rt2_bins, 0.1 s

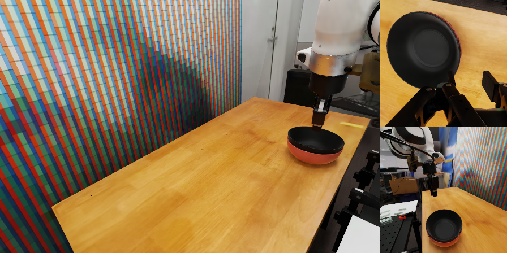R 356 85 177, 7 -24 -97, -26 93 -25, 42. Camera 177 685 454, 71 -55 -44, -64 -76 -8

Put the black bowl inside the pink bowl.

0 128 128 129 128 128 128 134
